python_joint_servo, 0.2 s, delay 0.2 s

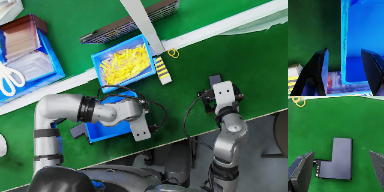R joints -3 -29 -23 -27 12 64 37, 279 -253 61, 72 21 -66, 26 -96 -2, 74. L joints -97 26 -95 -16 4 27 -75, 209 -11 62, 4 9 -99, -29 95 8, 41. Camera 177 -206 854, 9 22 -97, 3 -97 -22
right.servo_j([-0.050, -0.512, -0.400, -0.469, 0.206, 1.113, 0.647])
right.gripper.move(0.074)
left.servo_j([-1.699, 0.450, -1.664, -0.282, 0.061, 0.471, -1.315])
left.gripper.move(0.041)

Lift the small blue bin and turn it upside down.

right.servo_j([-0.051, -0.513, -0.400, -0.469, 0.206, 1.113, 0.647])
right.gripper.move(0.072)
left.servo_j([-1.629, 0.434, -1.701, -0.162, 0.064, 0.381, -1.252])
